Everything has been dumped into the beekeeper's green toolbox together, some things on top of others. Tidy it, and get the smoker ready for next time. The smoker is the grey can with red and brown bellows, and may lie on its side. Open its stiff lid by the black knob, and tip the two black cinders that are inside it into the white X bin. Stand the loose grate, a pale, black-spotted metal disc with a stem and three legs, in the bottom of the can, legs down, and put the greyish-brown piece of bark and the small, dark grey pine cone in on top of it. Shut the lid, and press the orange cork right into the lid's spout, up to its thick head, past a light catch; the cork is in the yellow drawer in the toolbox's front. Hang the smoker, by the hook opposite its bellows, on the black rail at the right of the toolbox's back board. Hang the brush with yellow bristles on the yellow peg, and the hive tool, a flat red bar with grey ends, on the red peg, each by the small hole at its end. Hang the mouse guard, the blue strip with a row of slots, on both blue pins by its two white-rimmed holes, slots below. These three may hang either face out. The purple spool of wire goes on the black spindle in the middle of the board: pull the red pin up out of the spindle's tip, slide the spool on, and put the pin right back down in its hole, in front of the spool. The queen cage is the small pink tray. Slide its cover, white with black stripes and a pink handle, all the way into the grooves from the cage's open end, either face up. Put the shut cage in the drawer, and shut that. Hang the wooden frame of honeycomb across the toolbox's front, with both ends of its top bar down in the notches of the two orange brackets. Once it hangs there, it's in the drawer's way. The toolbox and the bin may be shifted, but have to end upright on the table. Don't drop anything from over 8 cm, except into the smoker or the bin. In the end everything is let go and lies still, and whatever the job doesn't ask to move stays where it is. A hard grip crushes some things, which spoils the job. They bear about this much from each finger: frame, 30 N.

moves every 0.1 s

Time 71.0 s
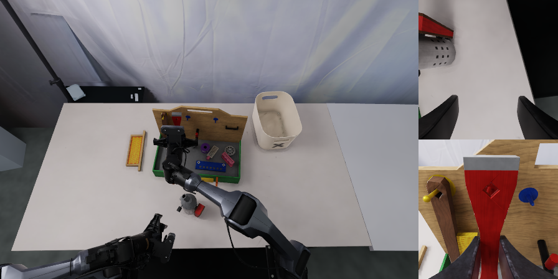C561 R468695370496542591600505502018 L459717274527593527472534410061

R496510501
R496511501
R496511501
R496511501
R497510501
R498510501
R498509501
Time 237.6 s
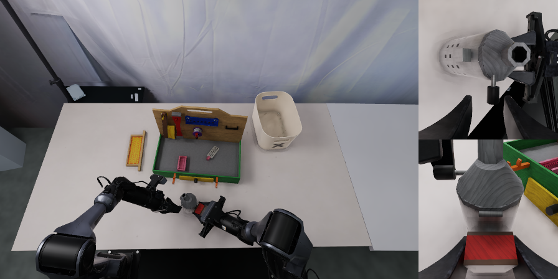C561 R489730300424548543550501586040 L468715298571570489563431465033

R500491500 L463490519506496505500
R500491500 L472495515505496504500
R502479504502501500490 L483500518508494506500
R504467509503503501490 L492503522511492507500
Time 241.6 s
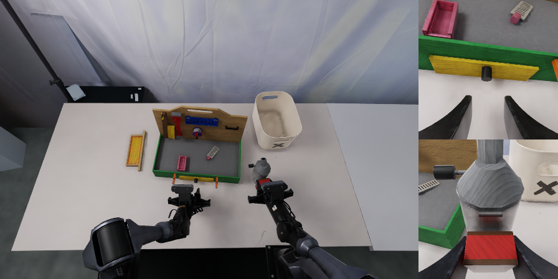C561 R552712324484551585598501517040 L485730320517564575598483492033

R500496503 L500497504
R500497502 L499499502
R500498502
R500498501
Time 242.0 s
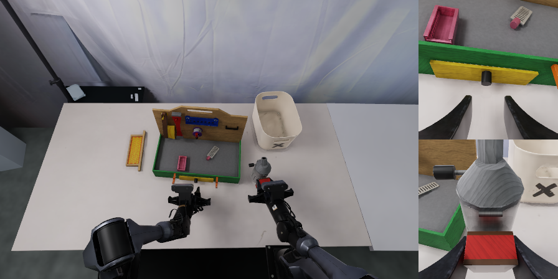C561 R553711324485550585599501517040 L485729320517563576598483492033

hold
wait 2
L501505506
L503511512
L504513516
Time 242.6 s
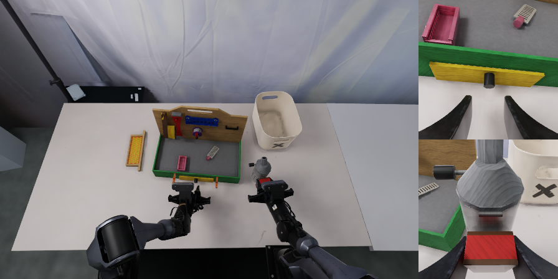C561 R552711324485550585599501517040 L485732323515563576599485493033

L505511515
L505509512
L504506507
L504505505
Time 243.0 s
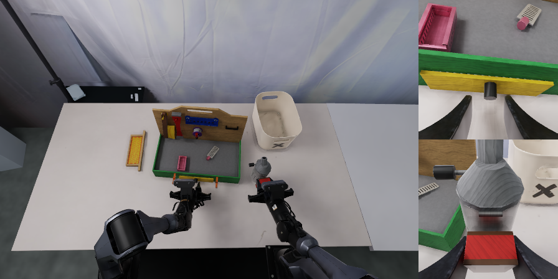C561 R552711324485550585599501517040 L485735327515563577599485492033

L504505504
L504506505
L504507505
L504507505
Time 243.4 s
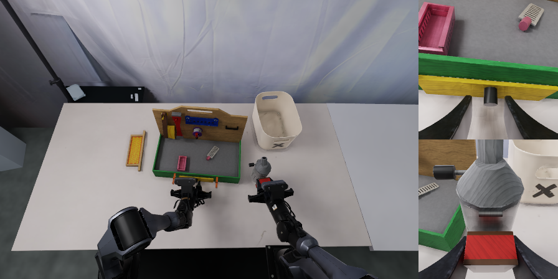C561 R552711324485550585599501517040 L486736329515562577599485492033

L504505504
L503503501
L503502499
L503502499
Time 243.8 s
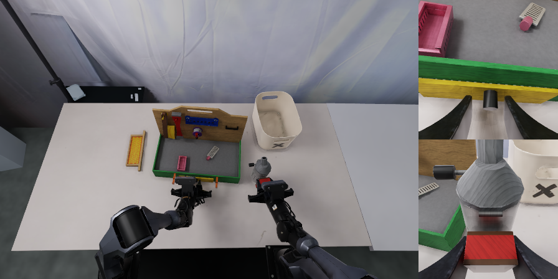C561 R552711324485550585599501517040 L486737330515562577599485492033

L503502499
L502501498
L502501498
hold
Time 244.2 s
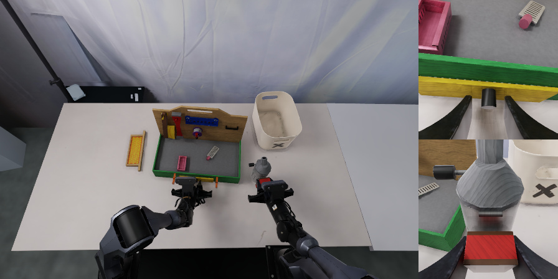C561 R552711324485550585599501517040 L487737330516563576598484492033

hold
hold
hold
L500499500500501500467
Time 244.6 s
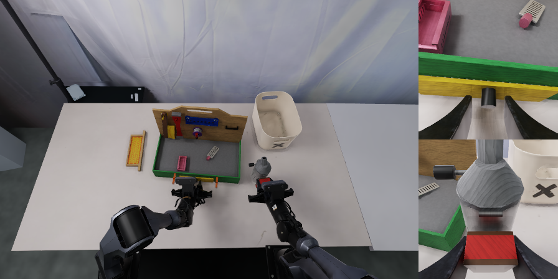C561 R552711324485550585599501517040 L487738330516563576598484492026

L500499500500501500467
L500499500500500500481
L500499500500500500486
L500499500500500500486
L500499500500500500486
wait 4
L500500496
L499500492
L497500483
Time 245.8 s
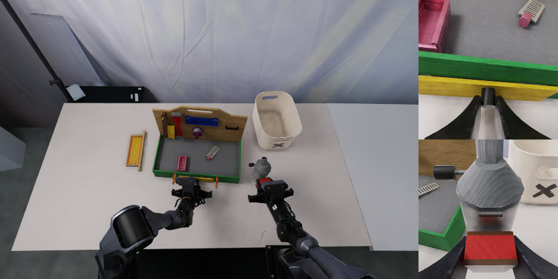C561 R552711324485550585599501517040 L487738329516563576598484492015

L497501473
L496501466
L495501464
L495500463
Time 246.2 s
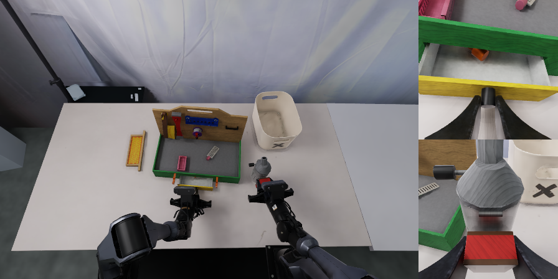C561 R552711324485550585599501517040 L486738319516564576598484492015

L496500466
L497500475
L497500479
L497500481
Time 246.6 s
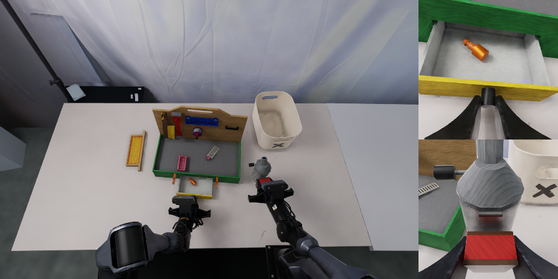C561 R552711324485550585599501517040 L485738311516564575598484492015

L497500482500500499490
L498500485
L498500487
L498500488
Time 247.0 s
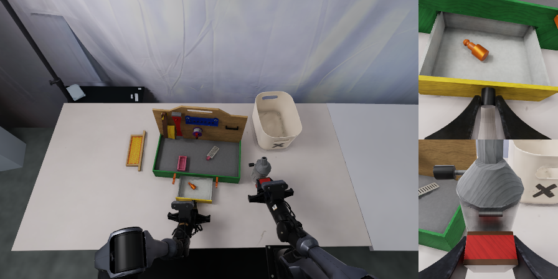C561 R552711324485550585599501517040 L485738306516564575598484492015

L498500489
L498500489
L498500490
L498500491
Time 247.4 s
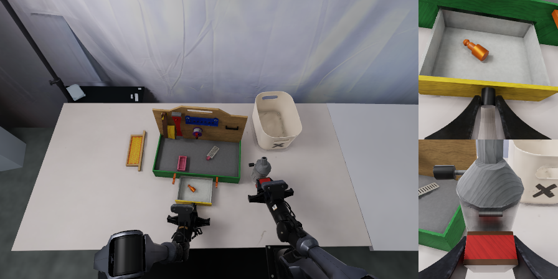C561 R552711324485550585599501517040 L485738304516564575598484492015

L498500494
L498500496
L499500497
L499500497
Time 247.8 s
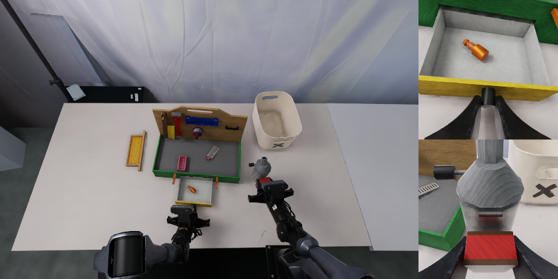C561 R552711324485550585599501517040 L485738303516564575598484492015

L499500497
L499500498
hold
hold
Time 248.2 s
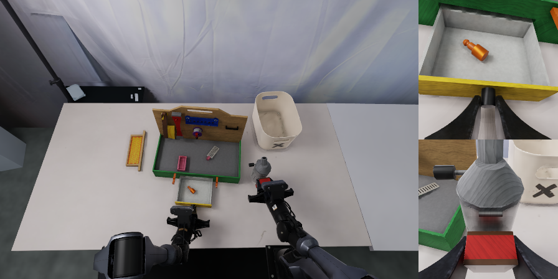C561 R552711324485550585599501517040 L485738302517563576598484492015

hold
hold
L499500501500500500520
L499500501500500500520
L499500501500500501516
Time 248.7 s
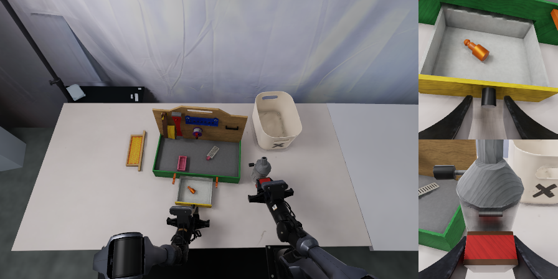C561 R552711324485550585599501517040 L485737302517563576598482493032

hold
hold
hold
hold
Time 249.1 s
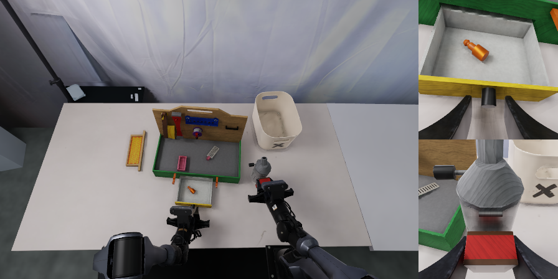C561 R552711324485550585599501517040 L485737302517563576598483492033

L499496498
L499491496
L498482492500500499500
L496476489499500498500
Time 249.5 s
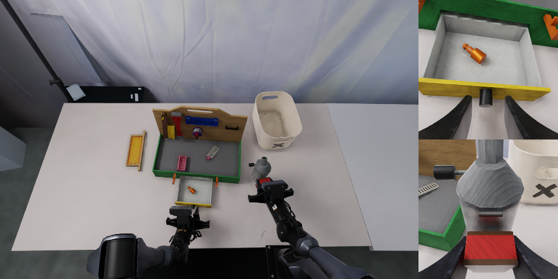C561 R552711324485550585599501517040 L485733301518563576598482491033

L496477489497500493500
L495482491495500490500
L499490493491500485500
L504495495489500482500
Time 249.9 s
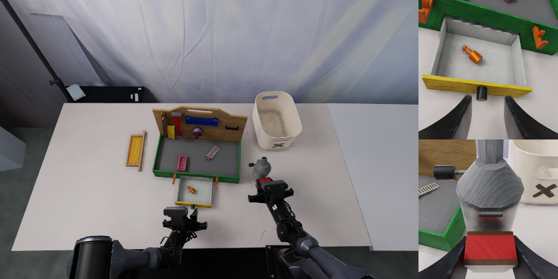C561 R552711324485550585599501517040 L484727298526565572595470493033

L510497495487499481500
L514498495486499481500
L517498494484498482500
L518499494483498482500
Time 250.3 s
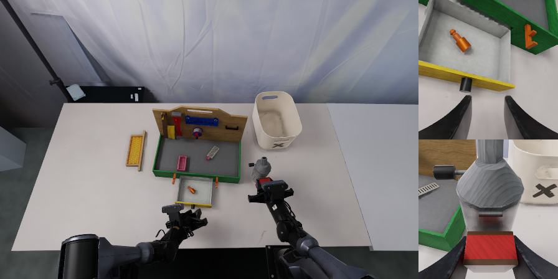C561 R552711324485550585599501517040 L488726297539568562586450501033

L521498494482498484500
L525496495481498484500
L527494496480498486500
L527493497480497487500
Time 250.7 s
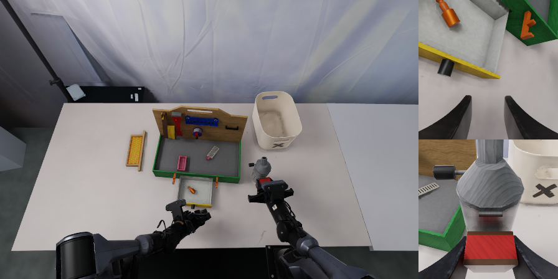C561 R552711324485550585599501517040 L495726296549572549576437517033

L526493498479497489500
L524494500478497491500
L520496502477497495500
L517499504476497499500
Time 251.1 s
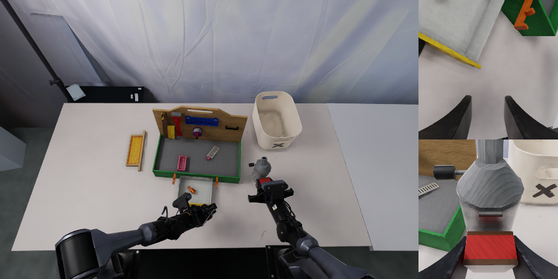C561 R552711324485550585599501517040 L503723296555577533568436535033

L511501508477496503500
L505502511477495507500
L496504516479494512500
L490505518481494515500
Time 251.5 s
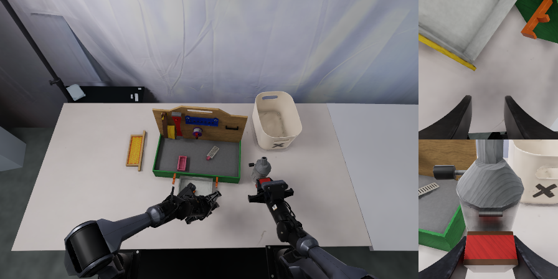C561 R552711324485550585599501517040 L505723301549586515569451553033

L483506522484492518500
L478507524486492520500
L473506526489491521500
L469505527491490522500
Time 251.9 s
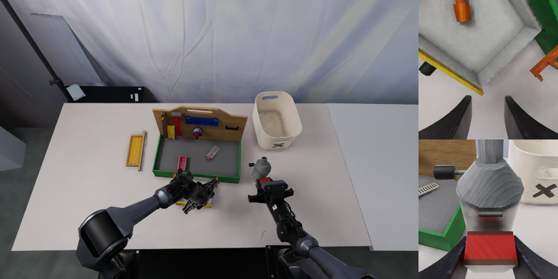C561 R552711324485550585599501517040 L499724308532594506572472564033

L478504518494493516500
L479503517496493514500
L480502516497494513500
L480502517497493513500
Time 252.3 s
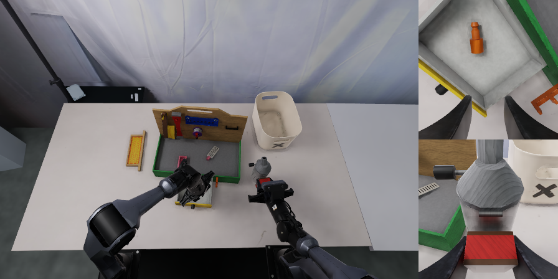C561 R552711324485550585599501517040 L492724315515599503570488570033

L483502512497495511500
L486505509498496509500
L489507508499496507500
L490508508499496507500
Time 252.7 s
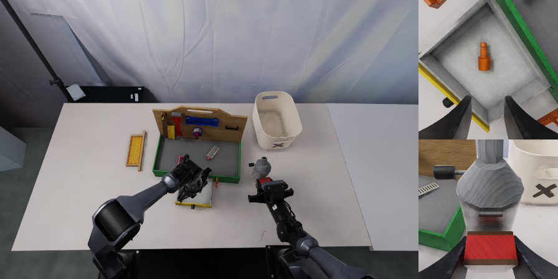C561 R552711324485550585599501517040 L488725318506600501568495573033

L491507508499496506500
L492506507499497505500
L494507505499498504500
L495509503499498503500
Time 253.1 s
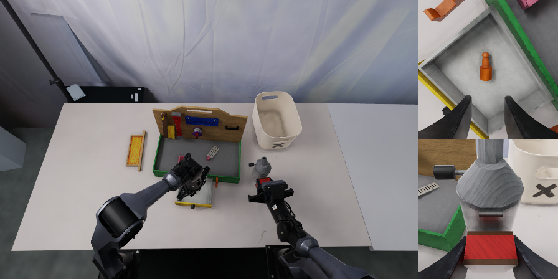C561 R552711324485550585599501517040 L486727319502600501567498574033

L496509502500498502500
L497507502
L497506502
L498505502
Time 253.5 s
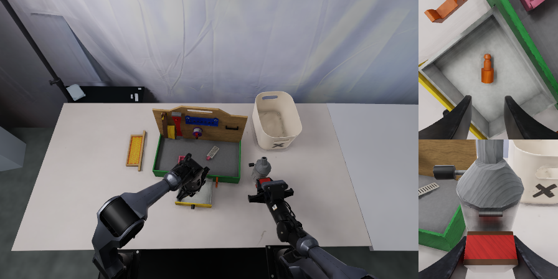C561 R552711324485550585599501517040 L486728319501600500567499575033

L498505501
L497504501
L498503501
L499502501
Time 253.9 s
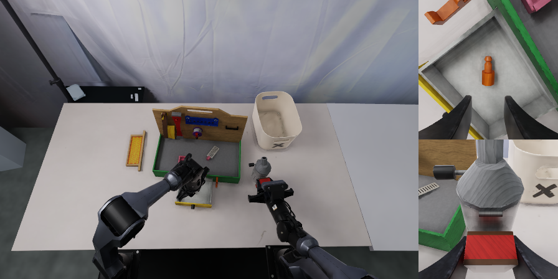C561 R552711324485550585599501517040 L485729319500600500566500575033

hold
hold
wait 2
L500508501
L499516502
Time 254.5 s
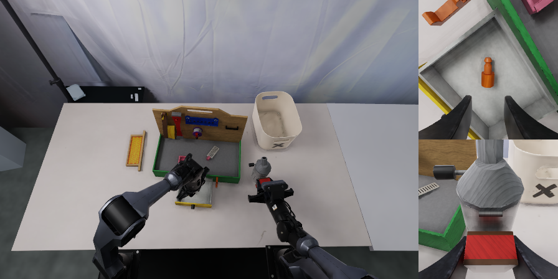C561 R552711324485550585599501517040 L485730320500600500566500576033

L499515501
L499515500
L500514500
L500514501500500500500
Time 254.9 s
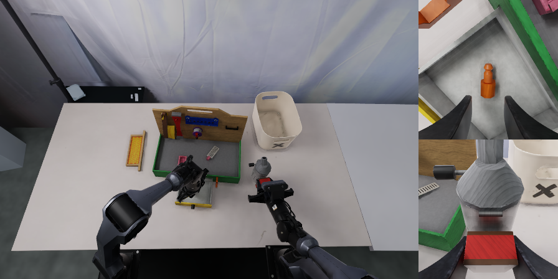C561 R552711324485550585599501517040 L485735320500600500565500576033

L500510500
L500509500
L501508499
L501509499
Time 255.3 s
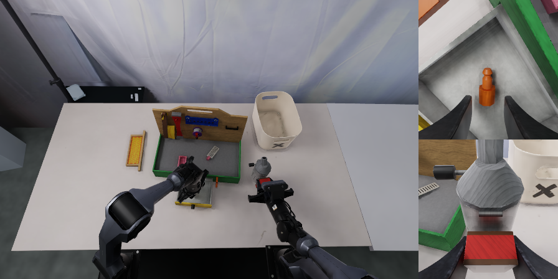C561 R552711324485550585599501517040 L485738320500600500565500576033

L501509499
L501510498
L501508498
L501505498
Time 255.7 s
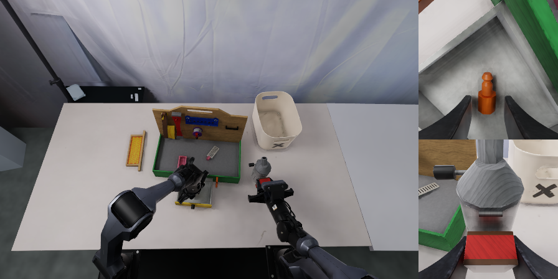C561 R552711324485550585599501517040 L485741320500600500565500576033

L501502498
L501501498
L501501498
hold
L500500499499500500467
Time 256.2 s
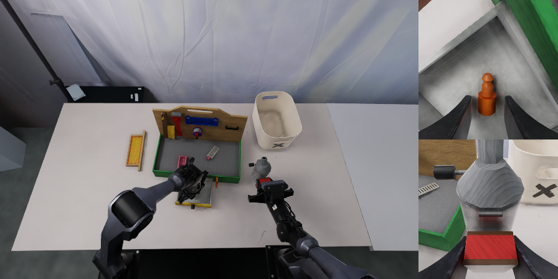C561 R552711324485550585599501517040 L485742320500600500565500576027

L500500499499500500467
L500500499499500500481
L501500500500500500485
L501500500500500500485
L501500500500500500485
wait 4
L501495500
L501490500
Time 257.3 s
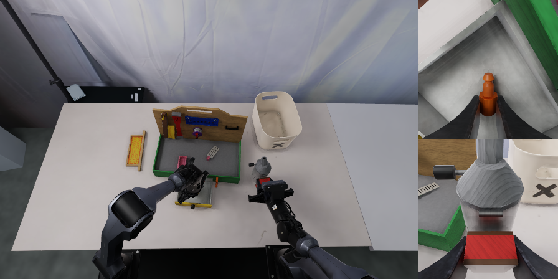C561 R552711324485550585599501517040 L485741320500600500565500576016

L500477500
L499466500
L501460500502503499490
L502460501503507499490
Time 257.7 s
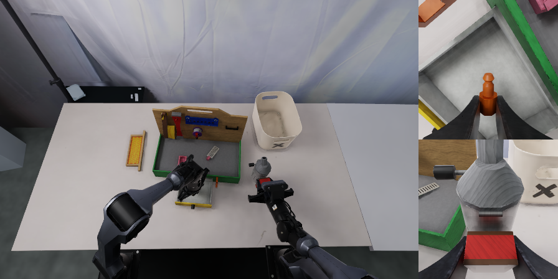C561 R552711324485550585599501517040 L486733320500600500565500576016

L504468502505513499490
L506475503507519499490
L507479505509522499490
L509481506510524499490
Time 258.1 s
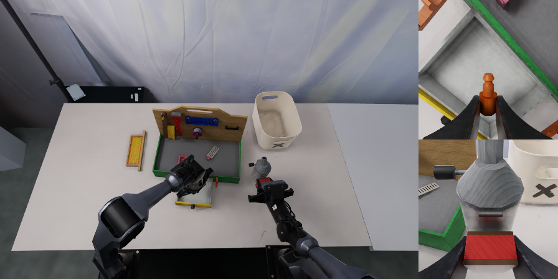C561 R552711324485550585599501517040 L488727321501600505578496562016

L510481507511524499490
L511481508512524499490
L511481508512524499490
L511481508512524499490
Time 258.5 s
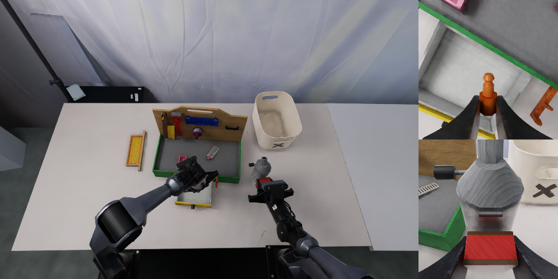C561 R552711324485550585599501517040 L491723322504599515591490539016

L511482507512524500490
L511482507512524500490
L511482507512524501490
L511482507512524501490
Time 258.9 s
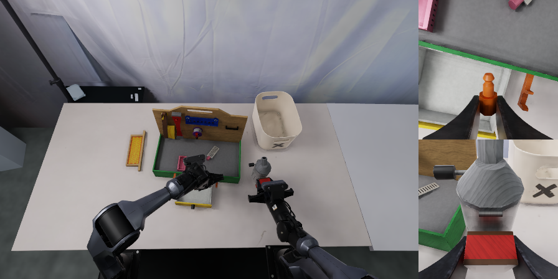C561 R552711324485550585599501517040 L495719324509597524598488513016

L511482507512524501490
L512481507512524501490
L512480507513524501490
L513480507513524502490
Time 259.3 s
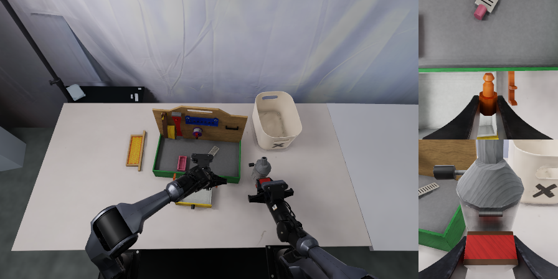C561 R552711324485550585599501517040 L499716326514594531599490487016

L513480507514524502490
L513480507514524502490
L514478508514523501490
L514479508514523502490
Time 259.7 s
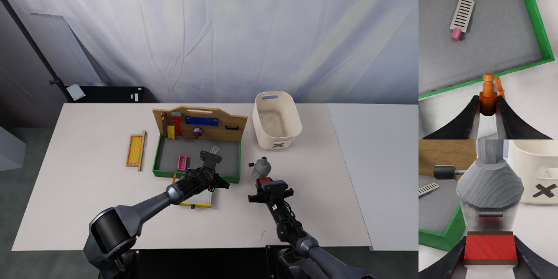C561 R552711324485550585599501517040 L503712327519591538592497461017

L514479508515523502490
L515478508515523502490
L515477509516522502490
L515477508516522502490
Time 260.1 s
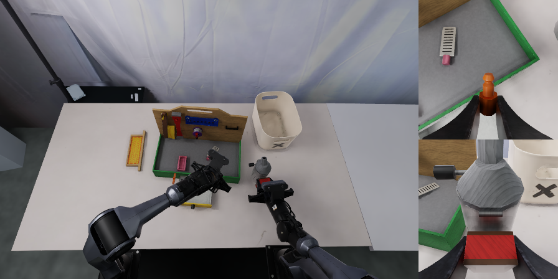C561 R552711324485550585599501517040 L507709329525586544580507440017

L516476509516522502490
L516476508517522503490
L516476509517521503490
L517475509517521503490
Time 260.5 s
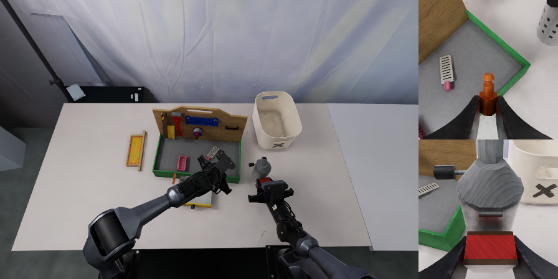C561 R552711324485550585599501517040 L512705332532581549563521425017

L517475509518521503490
L517476509518521503490
L517476509518521503490
L517477509518520504490
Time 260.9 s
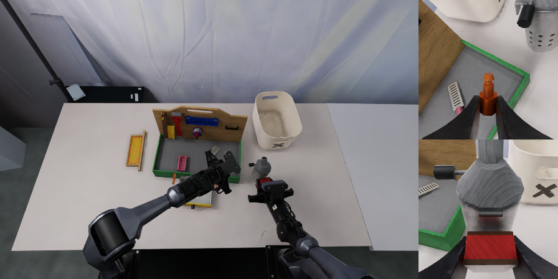C561 R552711324485550585599501517040 L516701334539575554543537418017

L516477510519519504490
L516478510519519504490
L517480509519519504490
L517480510519519505490
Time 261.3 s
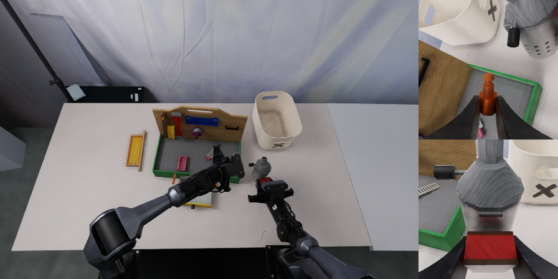C561 R552711324485550585599501517040 L521697337547567557523554419017

L516480511519518505490
L515480511519517505490
L515480511520517505490
L514480512520516504490
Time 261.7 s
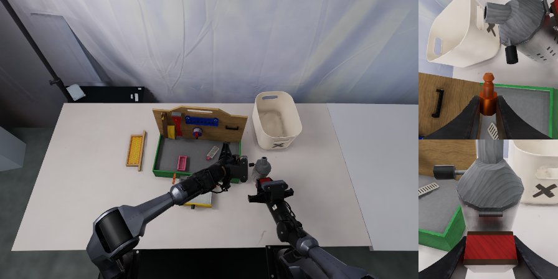C561 R552711324485550585599501517040 L526693339554560559502569428017

L514480512521516504490
L514480512521516504490
L514480512521515505490
L513480512521515505490
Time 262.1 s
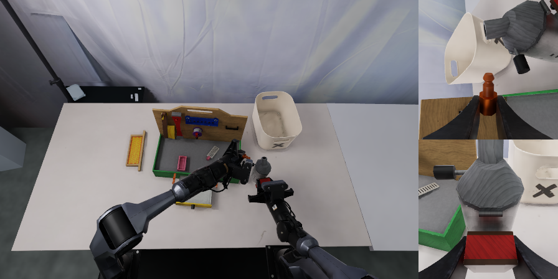C561 R552711324485550585599501517040 L531690342560552560484582445017

L513480511521514504490
L512480511521514504490
L513480510521514503490
L512480510521514503490
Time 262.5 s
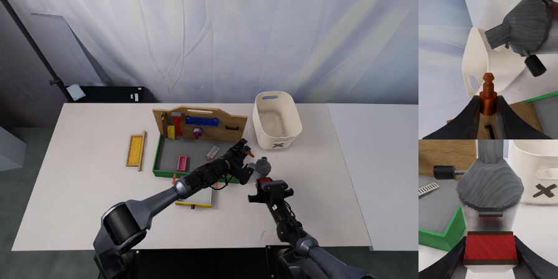C561 R552711324485550585599501517040 L535687345567544560470590468017

L512479509521513503490
L511479509521513503490
L511479509522514503490
L511480508521515504490
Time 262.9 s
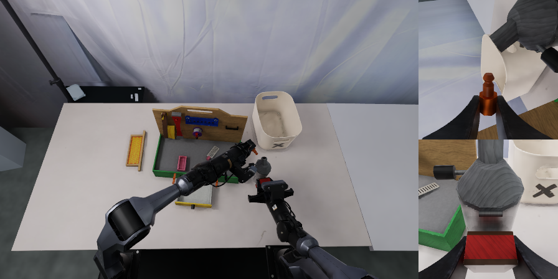C561 R552711324485550585599501517040 L539685347572536559463592490017

L511481506521514503490
L511482504521513503490
L510483503521513503490
L510483504521513502490
